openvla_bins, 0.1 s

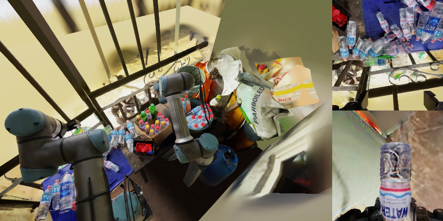R 69 -143 1525, 49 23 84, -63 76 16, 44. L -462 104 655, -30 24 92, -79 47 -39, 87. Camera 1129, 0 -63 -78

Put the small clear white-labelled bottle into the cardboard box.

126 129 124 128 127 128 9 128 128 128 128 128 128 254
